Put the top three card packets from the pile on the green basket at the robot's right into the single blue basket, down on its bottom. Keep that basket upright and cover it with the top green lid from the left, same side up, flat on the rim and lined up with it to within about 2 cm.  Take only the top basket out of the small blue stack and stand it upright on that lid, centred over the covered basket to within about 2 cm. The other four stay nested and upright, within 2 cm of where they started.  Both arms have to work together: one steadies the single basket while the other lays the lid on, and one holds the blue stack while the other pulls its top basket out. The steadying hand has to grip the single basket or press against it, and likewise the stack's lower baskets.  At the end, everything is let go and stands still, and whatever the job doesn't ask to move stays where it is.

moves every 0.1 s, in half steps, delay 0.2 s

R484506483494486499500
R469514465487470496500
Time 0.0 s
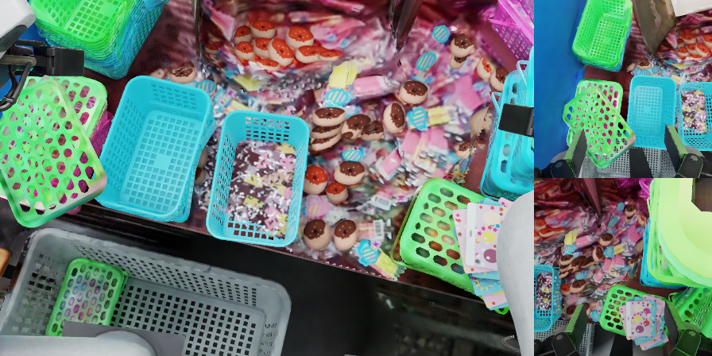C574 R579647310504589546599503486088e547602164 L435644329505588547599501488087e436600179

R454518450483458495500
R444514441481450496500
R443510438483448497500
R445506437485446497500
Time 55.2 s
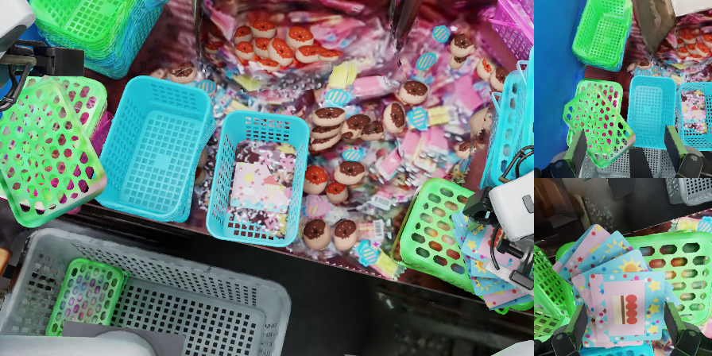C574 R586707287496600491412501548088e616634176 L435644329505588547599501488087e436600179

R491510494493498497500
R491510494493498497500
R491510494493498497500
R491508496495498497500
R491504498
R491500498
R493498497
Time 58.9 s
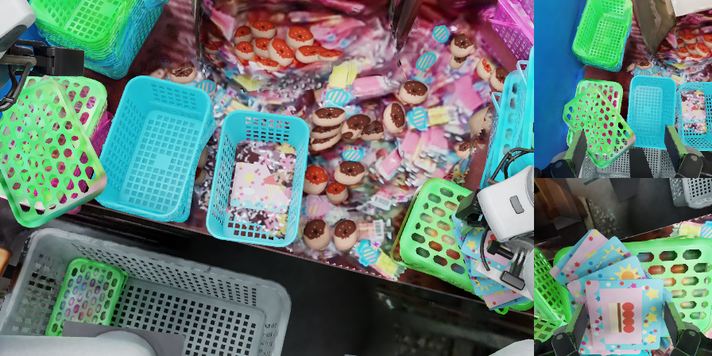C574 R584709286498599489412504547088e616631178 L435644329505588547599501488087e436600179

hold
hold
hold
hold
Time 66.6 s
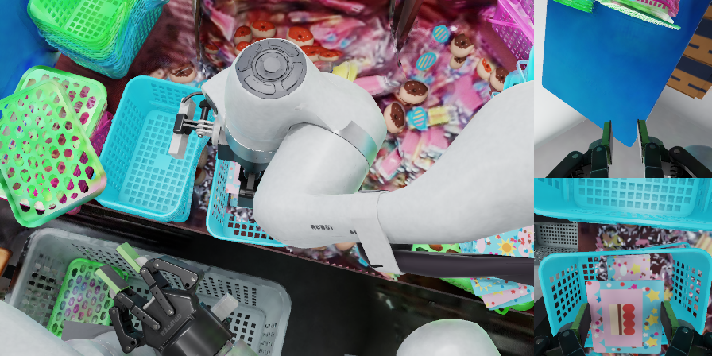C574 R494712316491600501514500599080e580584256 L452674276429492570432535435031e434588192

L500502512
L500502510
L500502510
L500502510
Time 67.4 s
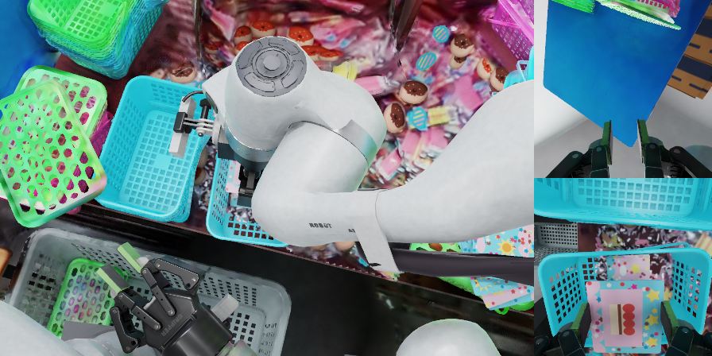C574 R494712316491600501514500599080e580584255 L453674277430492571432534436031e434588193

L498504509
L500504508
L500504508
L500504508
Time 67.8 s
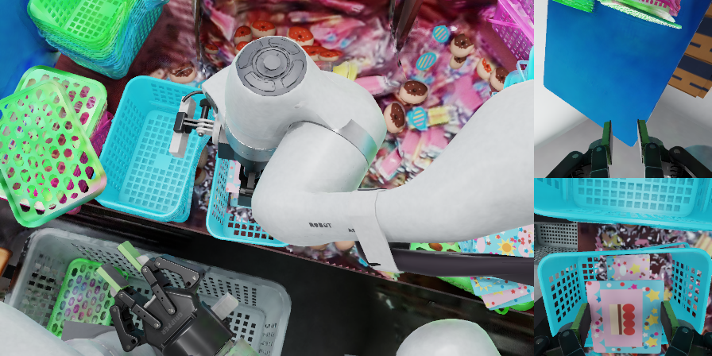C574 R494712316491600501514500599080e580584255 L453674277429491570432534436031e435588193

L500502508
L500502508
L499502506
L497502507
L497502507
L497502507
L497502507
R500526498 L497502507
R498552498 L497502507
R498574498 L497502507
R499586496 L497502505
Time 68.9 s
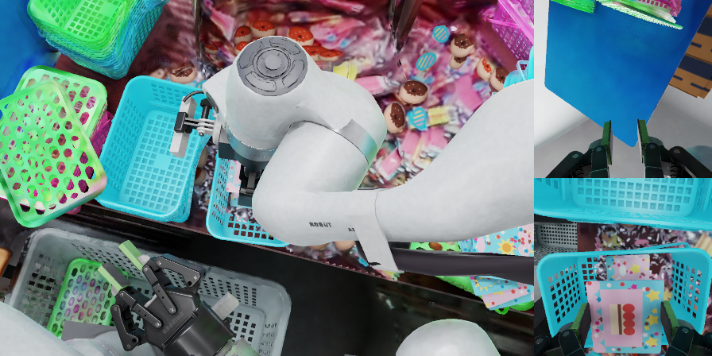C574 R494713316491600501514501599080e579584256 L453674277430492571431534436031e435588193

R499584494 L497502505
R499574496504496497490 L496500503
R500554498506496497490 L496500503
R500544498 L496500503
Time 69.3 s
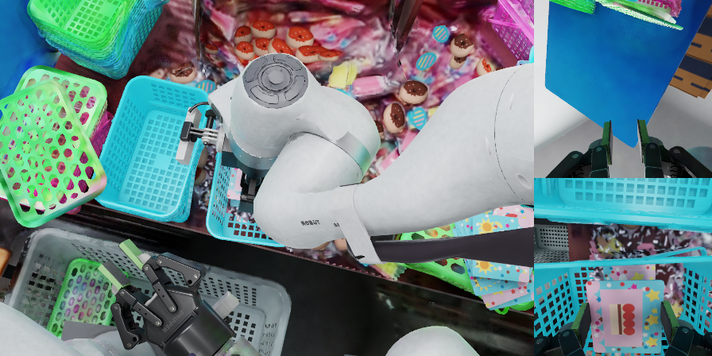C574 R494725316490599499515502599080e572585263 L453674278430492571431533436031e436588193

R498538500 L496500503
R496534499 L496500503
R493532497 L496500503
R491530494
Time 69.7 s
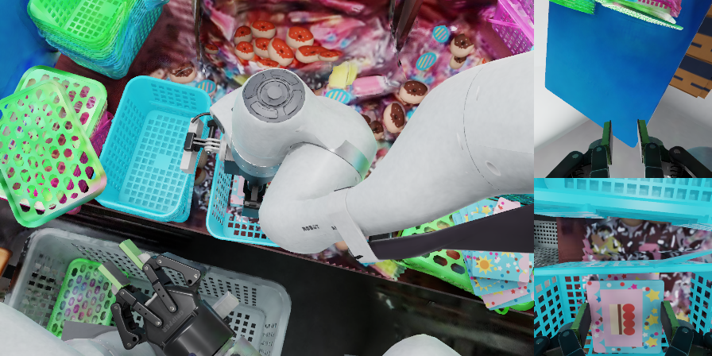C574 R495731317491600500513501599080e568587267 L453674278430492571431533436031e436588193

R488528492
R486528490e528534539
R486530490e533538545
R484532489497502505490
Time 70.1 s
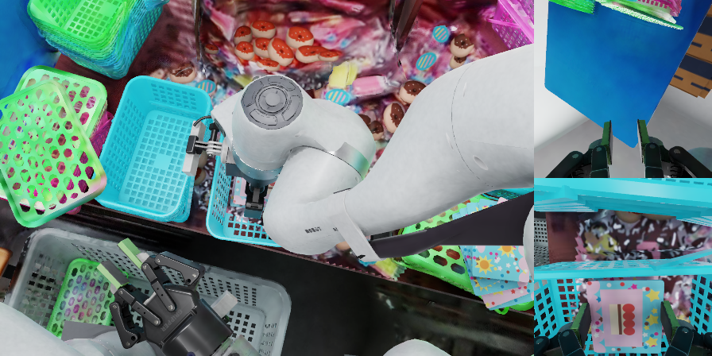C574 R496734317493600502513499599080e566587269 L452674278430491571431533435031e436588193

R484530489495502505490
R484524489494502503490
R484520489494502503514
R486516488496500503508
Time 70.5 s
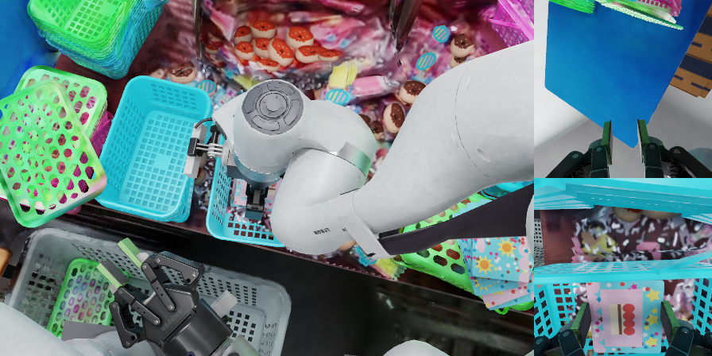C574 R496736317492600503513499599080e568589271 L452674278430491571431533436031e436588193

R488516488496500503508
R488516488
R488516488
R488516488
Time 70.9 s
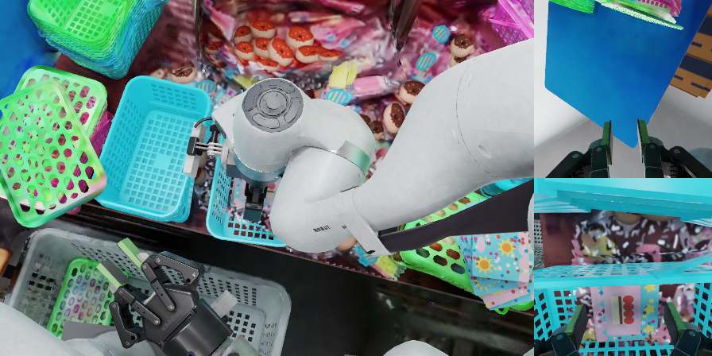C574 R496736317492600502514499599088e568590272 L452674278430491571431533436031e436588193

R488516488
R488516488
R488514488
R490512490
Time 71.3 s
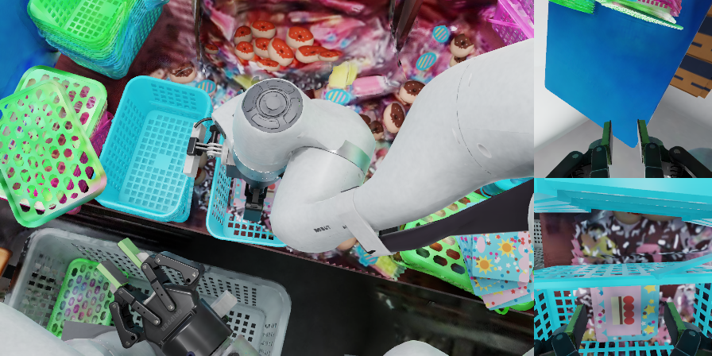C574 R495737317492600502514499599088e569590272 L452674278430491571431533436031e436588193

R493508493
R498504498
hold
hold
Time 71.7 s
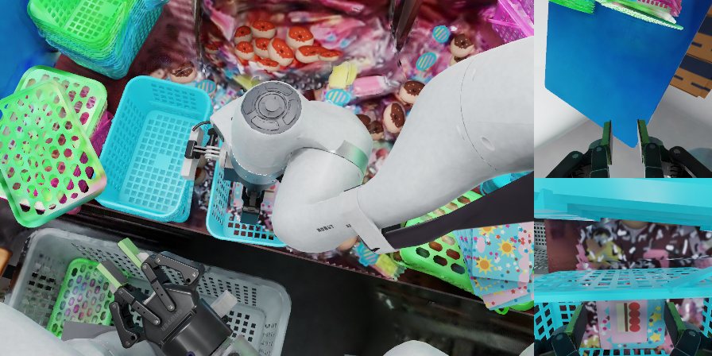C574 R494738316491600500514501599088e571593274 L452674278430491571431533436031e436588193

hold
hold
hold
R500468498 L505502507501510508500
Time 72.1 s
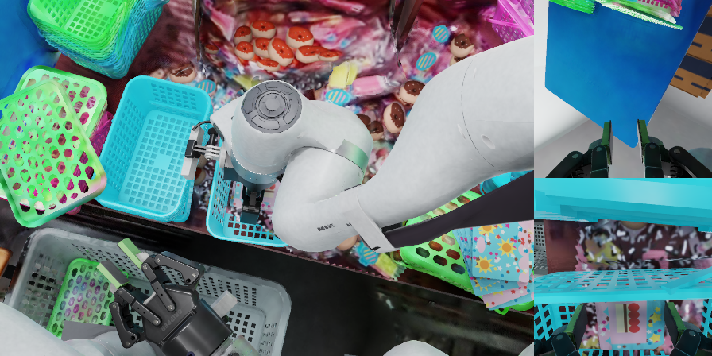C574 R494738316491600500514501599088e571593275 L452674278430491571431533436031e436588193

R500438498 L510502512505518515500
R502426498 L511504514506520519500
R512410498 L507510517503516524500
R523408494 L506514519499510527500e576492514
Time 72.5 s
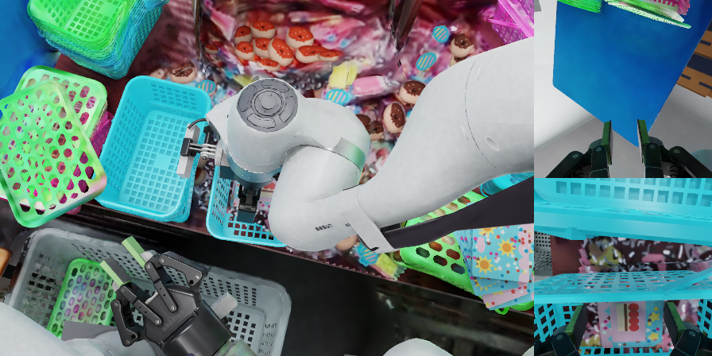C574 R492734317490599501514501599088e572592273 L454674279435488575426531440031e436588193

R528420487 L503516518496504523500e579490518
R531422482499498494500 L501522518491496526500
R530424478499498494500 L501526516485490529500
R526440477497498494500 L502524512484488525500
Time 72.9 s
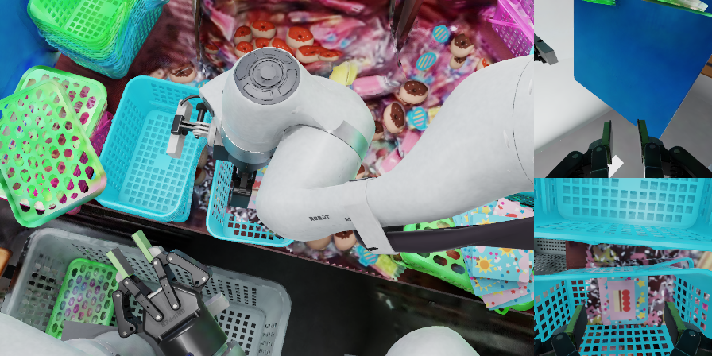C574 R491720319489599502515500599088e578588264 L456674282443478579418522447031e442589192

R534446485493496495460 L504526511479482528500
R541452492487496496460 L507528513475478531500
R555462510484496499460 L507532513470474534500
R564470524482496501460 L505534515470472534500
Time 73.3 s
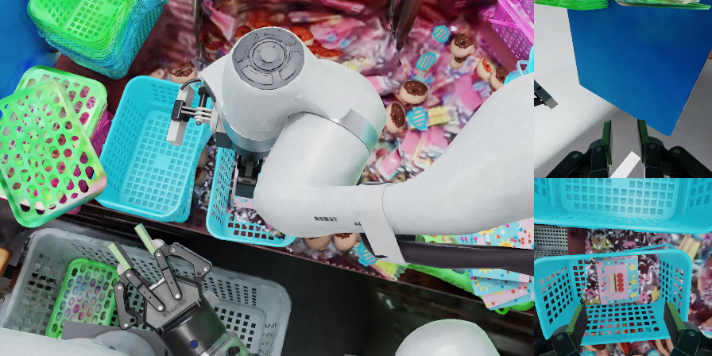C574 R495709321493600505516496599079e582585256 L455677284443476578418506442031e452589192

R550482517482494503460 L505524513478478525500
R552492517480494504460 L505524513478478523500e559520501
R552498519480494504466 L503524514478478523500e557520501
R545500514480494504482 L504522511479480520500
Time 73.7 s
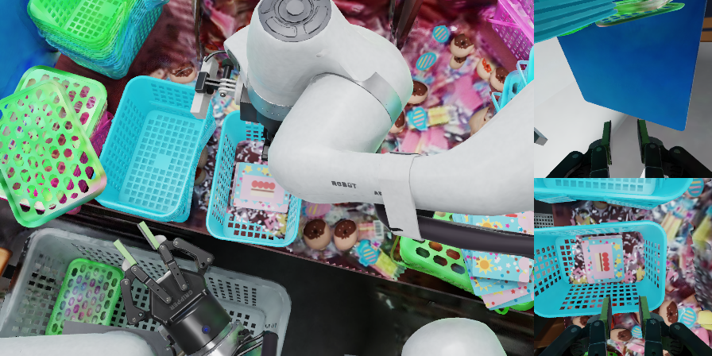C574 R504704328496600502516499599026e587587254 L455682286438478575426484435031e461591194

R549498521480494504492 L500526512477480519500
R550498525480494504500 L500528512475478519500
R538498519482494503500 L500524512477480517500
R537496525481494506500 L498526511475478517500
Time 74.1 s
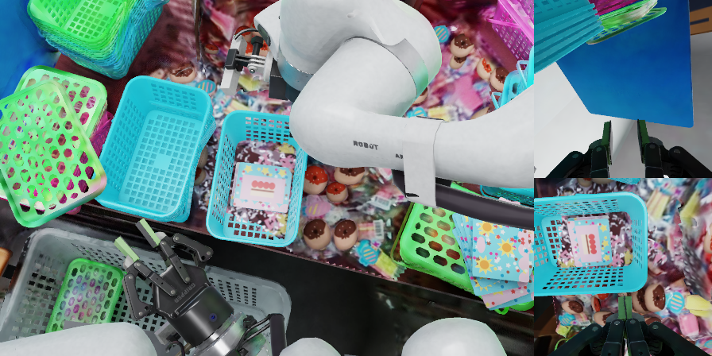C574 R515703334497600497516504599000e590589256 L454686287433481572434469431031e467591196

R538496527481494506500 L496528511473478517500
R531496525483494505500 L496526511477480517500
R534494528483494505500 L494528509475480517500
R537492532481494506500 L491530508473478517500
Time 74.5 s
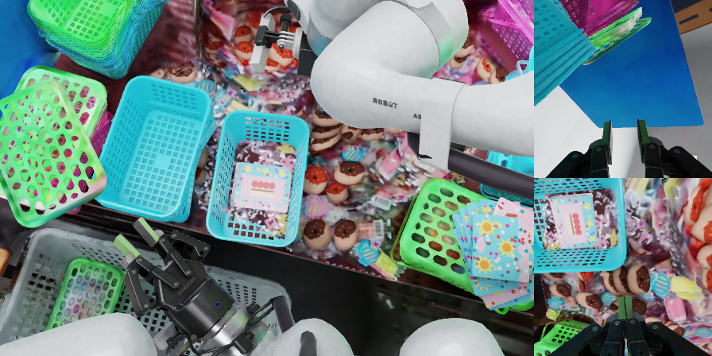C574 R525703341499600492516508598000e592591258 L452690288428485568444454431031e472592199

R528492527483494505500 L493526507474480515500
R509492515485494509500 L489530506470476516500
R488494500490494510500 L486534503467474517500
R475494488490494510500 L482536503461472520500
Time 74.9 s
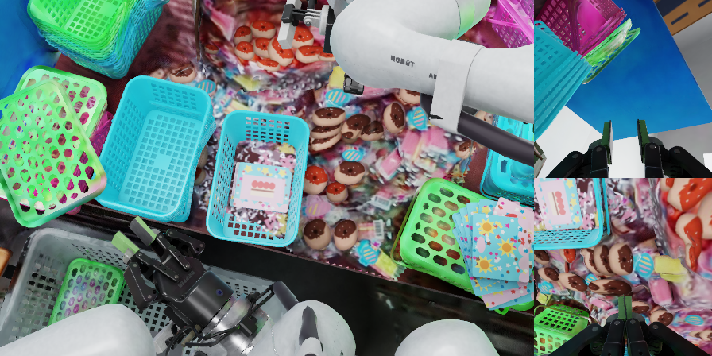C574 R534703348501599487517513598000e592593261 L450693289424489564454439435031e477593201

R473494485492494510500 L478538502459472522500
R473494485492494510500 L472536503460472524500
R475494486494494509500 L468536502460474526500
R477494486494494509500 L463534507459478530500
